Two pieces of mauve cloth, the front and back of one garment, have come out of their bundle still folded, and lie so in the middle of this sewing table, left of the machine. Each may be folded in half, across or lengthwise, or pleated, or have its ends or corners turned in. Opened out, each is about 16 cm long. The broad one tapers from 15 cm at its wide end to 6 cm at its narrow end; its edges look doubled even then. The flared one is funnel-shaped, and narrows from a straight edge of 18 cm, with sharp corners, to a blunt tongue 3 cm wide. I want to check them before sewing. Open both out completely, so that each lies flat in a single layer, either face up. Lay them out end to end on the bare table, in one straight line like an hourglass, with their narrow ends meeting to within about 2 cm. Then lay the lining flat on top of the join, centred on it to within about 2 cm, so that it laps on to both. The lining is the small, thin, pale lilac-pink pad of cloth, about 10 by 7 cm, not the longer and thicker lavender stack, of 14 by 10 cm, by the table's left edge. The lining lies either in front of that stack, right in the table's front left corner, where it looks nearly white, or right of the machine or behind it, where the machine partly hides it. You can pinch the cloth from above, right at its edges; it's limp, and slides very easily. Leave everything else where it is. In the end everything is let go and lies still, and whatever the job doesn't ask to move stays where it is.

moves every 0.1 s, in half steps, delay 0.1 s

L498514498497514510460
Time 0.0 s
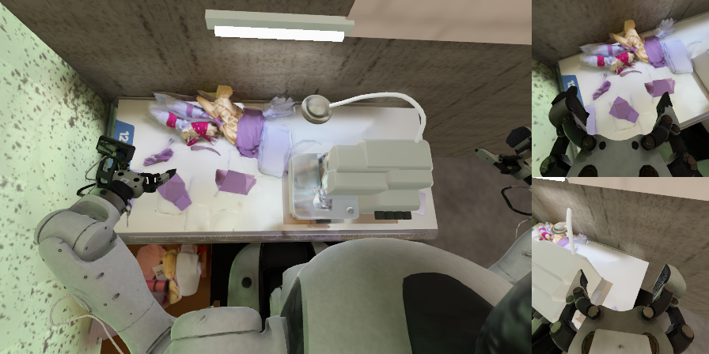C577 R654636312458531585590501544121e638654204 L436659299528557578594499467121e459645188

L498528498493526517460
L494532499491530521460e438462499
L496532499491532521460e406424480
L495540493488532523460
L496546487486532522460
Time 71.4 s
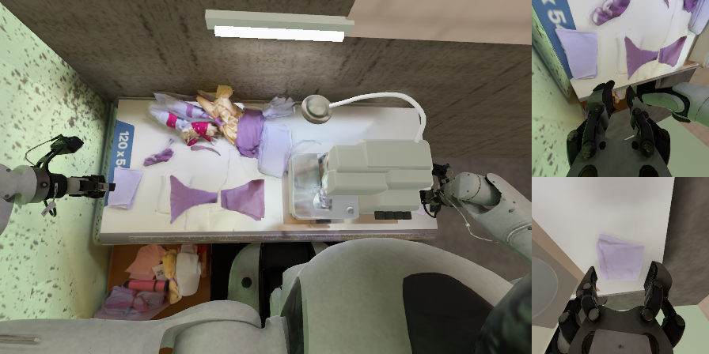C577 R655717278500600499597499477089e677619211 L405670282539591515592460498019e422568224

hold
hold
R497502504
R500506502
R500508502
R500510502
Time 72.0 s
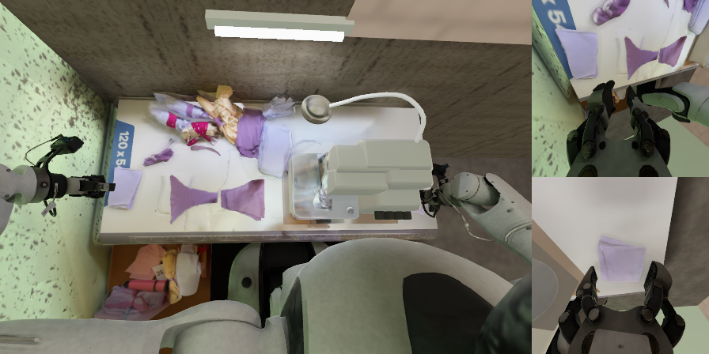C577 R655717279500600500597500477089e677620211 L405670282539591515592460498019e422568224

R498506502
R501506496
R501506494
R501506494
R501506494
R501506494
R501506494
R501506494
R501506494
R501506494
R501506494
R501506494
R501506494
R501506494500502500462
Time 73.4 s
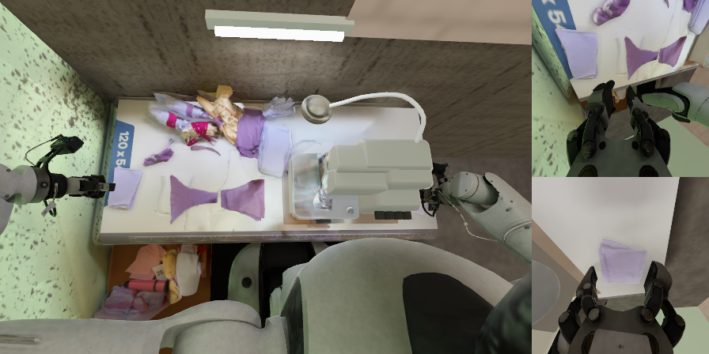C577 R655717279500600500597500477089e676620212 L405670282539591515592460498019e422568224

R501506494500502500462
R500504490498500500473
R498504490498500500485
R498500488496500501485
R498500488496500501485
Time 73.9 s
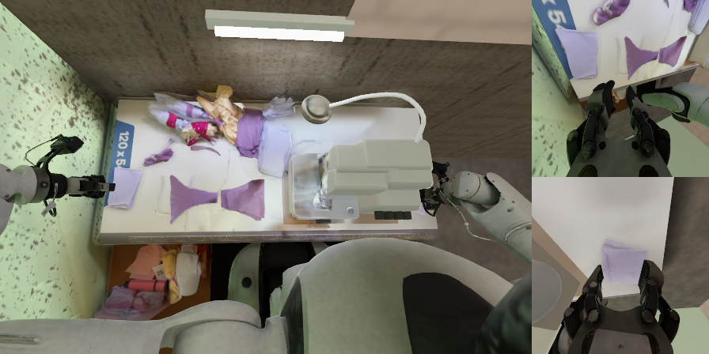C577 R655717280500600501597500476067e676620211 L405670282539591515592460498019e422568224

R499500492
R499500496
hold
hold
R498480498
R500460498
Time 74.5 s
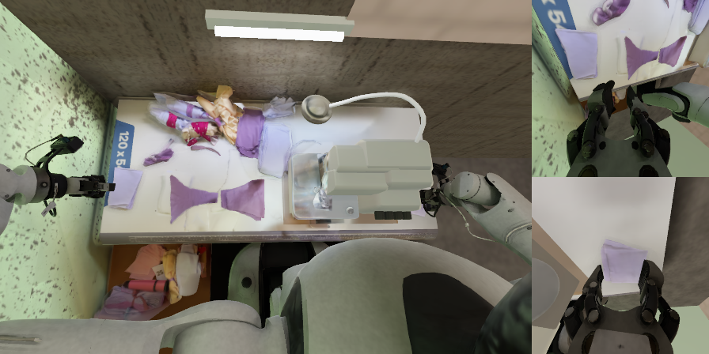C577 R655716278500600499597500476066e677619211 L405670282539591515592460498019e422568224

R506434501
R509420497
R509410493
R509404491
R507444495
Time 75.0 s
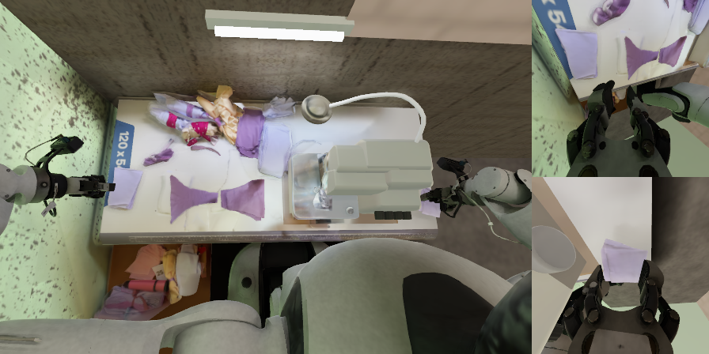C577 R656697277499600498597500477066e679611207 L405670282539591515592460498019e422568224

R504484501
Re502492500
Re504492503
R501498504
R501498504
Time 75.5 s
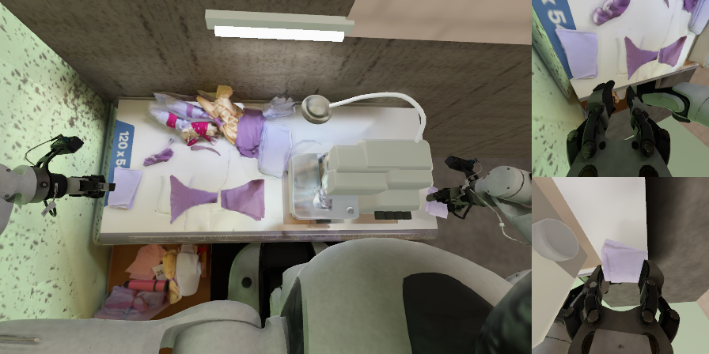C577 R656693276500600499597500476066e679609204 L405670282539591515592460498019e422568224

hold
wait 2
R497496508504500501490e499502496
R490486525511498506490e494514489
R482472550524498514490e485530478
R476454575538498518490e474546470
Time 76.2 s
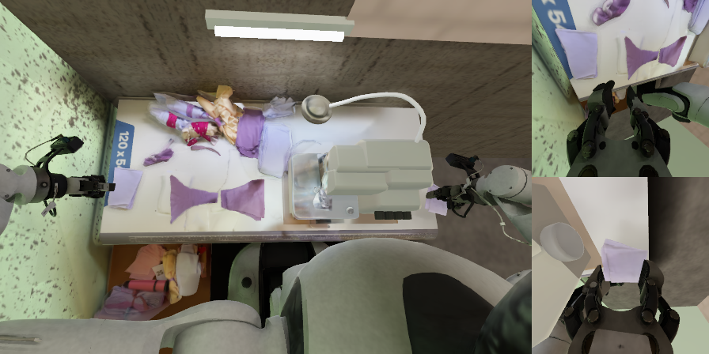C577 R655691280497600505597504478066e678612203 L405670282539591515592460498019e422568224

R470434592547496523490e464564468
R468410606557494525490e452578470
R468386615567496526490e439592476
R471362613575496528490e425602489
R476340604581496527490e411606503
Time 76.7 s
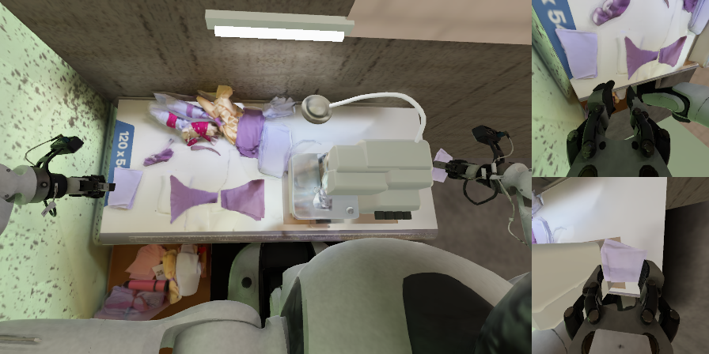C577 R647670305476583549595531494066e667629197 L405670282539591515592460498019e422568224

R483322586585498525490e400606519
R488310565587500523490e387600537
R496308542590502520490e378592554
R502312516588506518490e375578566
R505324493582508517490e373560576
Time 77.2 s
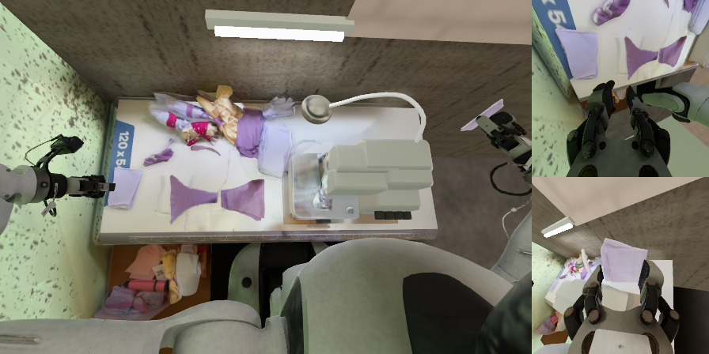C577 R644619322464513592588538529066e638653207 L405670282539591515592460498019e422568224

R506340475577508514490e378542583
R508362463571508513490e384524581
R507384457563510512490e395510577
R507408457553510510490e407500567
R504430462541508508490e425494555
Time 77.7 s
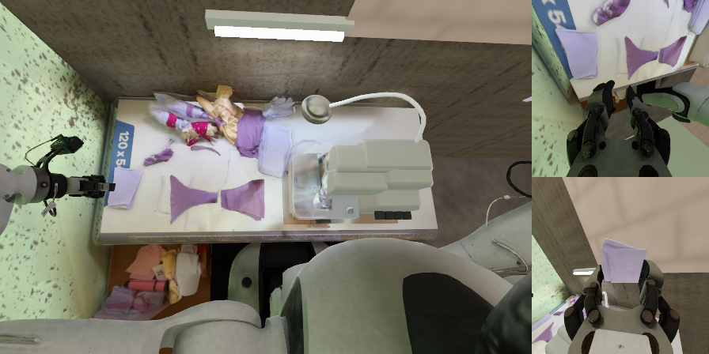C577 R644588314470460586588524542066e614661223 L405670282539591515592460498019e422568224

R503450470529506507490e445492540
R501470480517504505490e466494523
R501488492508502503490e484496510
hold
hold
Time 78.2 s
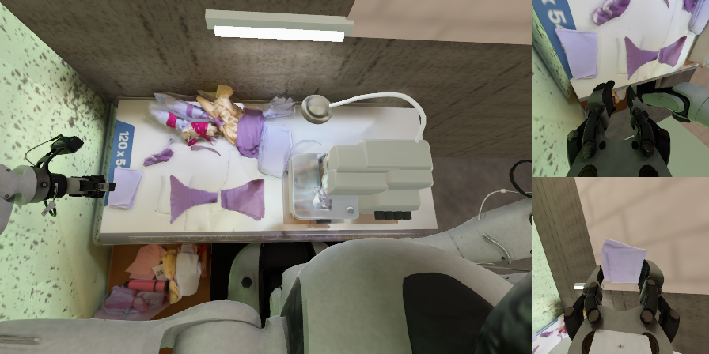C577 R645579309475444579589519542066e604660230 L405670282539591515592460498019e422568224

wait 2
R495502503500498500490e500500500
R482508513498494498490e500500498
R462516526493490495490e500500498
R441524540487486494490e499500496
R420530548485480492490e499500496
R399538553483474489490e497500495
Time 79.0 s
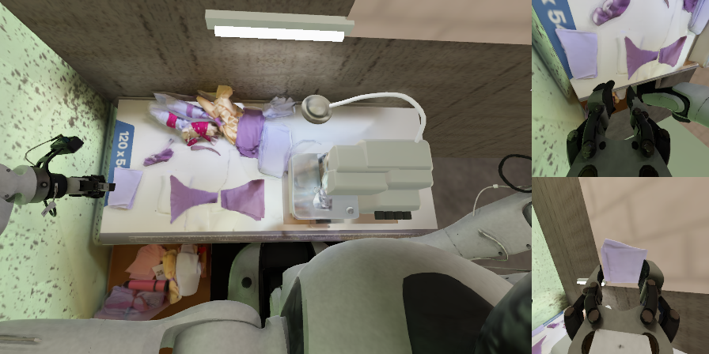C577 R636582315467449579586518548066e603660230 L405670282539591515592460498019e422568224

R381548553482472487490e497500493
R361554548480468483490e495500491
R344560541479466481490e495500491
R332566529479464479490e495500491
R320572511477462476490e494500489
